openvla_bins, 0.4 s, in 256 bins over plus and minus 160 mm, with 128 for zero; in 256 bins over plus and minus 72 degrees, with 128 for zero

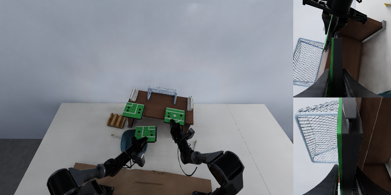R 161 156 882, -21 -71 67, -1 69 73, 14. L -5 248 808, 72 -45 52, 11 82 56, 14. Camera 987, 1 -66 -75

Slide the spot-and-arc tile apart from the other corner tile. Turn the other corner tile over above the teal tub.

83 121 133 129 129 129 0 66 121 141 84 136 75 0
